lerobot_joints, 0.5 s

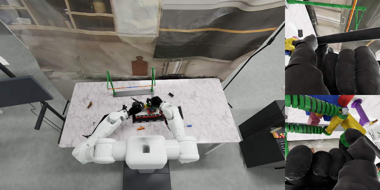R joints -88 -77 78 -110 -53 -11 38, 445 -25 202, -13 81 -57, -99 -12 5, 8, tips 11 -153 191, -3 -156 181, -12 -132 120, 20 -127 119, 24 -145 107. L joints 85 -43 -57 -116 133 -5 26, 428 36 245, 72 -29 -63, 13 -84 53, 8, tips -4 149 203, -2 159 188, -15 134 118, 3 130 110, 11 131 104. Camera -185 2 1382, 52 1 -85, -2 -100 -2
{"right_j1.pos": -88.2, "right_j2.pos": -77.4, "right_j3.pos": 78.5, "right_j4.pos": -109.8, "right_j5.pos": -53.2, "right_j6.pos": -11.1, "right_j7.pos": 38.2, "right_grip.pos": 8, "right_thumb_x.pos": 10.9, "right_thumb_y.pos": -152.9, "right_thumb_z.pos": 191.4, "right_index_x.pos": -3.2, "right_index_y.pos": -155.8, "right_index_z.pos": 181.4, "right_middle_x.pos": -11.7, "right_middle_y.pos": -132.1, "right_middle_z.pos": 120.2, "right_ring_x.pos": 20.0, "right_ring_y.pos": -127.1, "right_ring_z.pos": 119.3, "right_little_x.pos": 24.1, "right_little_y.pos": -144.6, "right_little_z.pos": 107.2, "left_j1.pos": 84.6, "left_j2.pos": -43.2, "left_j3.pos": -57.3, "left_j4.pos": -115.8, "left_j5.pos": 132.9, "left_j6.pos": -5.1, "left_j7.pos": 26.4, "left_grip.pos": 9, "left_thumb_x.pos": -4.2, "left_thumb_y.pos": 149.0, "left_thumb_z.pos": 202.8, "left_index_x.pos": -1.6, "left_index_y.pos": 158.7, "left_index_z.pos": 187.5, "left_middle_x.pos": -14.8, "left_middle_y.pos": 134.4, "left_middle_z.pos": 118.0, "left_ring_x.pos": 3.4, "left_ring_y.pos": 130.2, "left_ring_z.pos": 109.6, "left_little_x.pos": 11.1, "left_little_y.pos": 131.3, "left_little_z.pos": 104.3}

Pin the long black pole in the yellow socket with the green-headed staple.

{"right_j1.pos": -88.3, "right_j2.pos": -78.1, "right_j3.pos": 77.4, "right_j4.pos": -109.2, "right_j5.pos": -54.3, "right_j6.pos": -10.9, "right_j7.pos": 37.2, "right_grip.pos": 0, "right_thumb_x.pos": 10.4, "right_thumb_y.pos": -153.2, "right_thumb_z.pos": 191.4, "right_index_x.pos": -3.3, "right_index_y.pos": -156.2, "right_index_z.pos": 181.7, "right_middle_x.pos": -11.7, "right_middle_y.pos": -132.1, "right_middle_z.pos": 120.2, "right_ring_x.pos": 20.0, "right_ring_y.pos": -127.1, "right_ring_z.pos": 119.4, "right_little_x.pos": 24.1, "right_little_y.pos": -144.6, "right_little_z.pos": 107.1, "left_j1.pos": 84.6, "left_j2.pos": -43.2, "left_j3.pos": -57.3, "left_j4.pos": -115.8, "left_j5.pos": 132.9, "left_j6.pos": -5.1, "left_j7.pos": 26.4, "left_grip.pos": 0, "left_thumb_x.pos": -4.5, "left_thumb_y.pos": 148.9, "left_thumb_z.pos": 202.9, "left_index_x.pos": -1.7, "left_index_y.pos": 158.9, "left_index_z.pos": 187.7, "left_middle_x.pos": -14.8, "left_middle_y.pos": 134.4, "left_middle_z.pos": 118.0, "left_ring_x.pos": 3.3, "left_ring_y.pos": 130.2, "left_ring_z.pos": 109.5, "left_little_x.pos": 11.1, "left_little_y.pos": 131.3, "left_little_z.pos": 104.3}
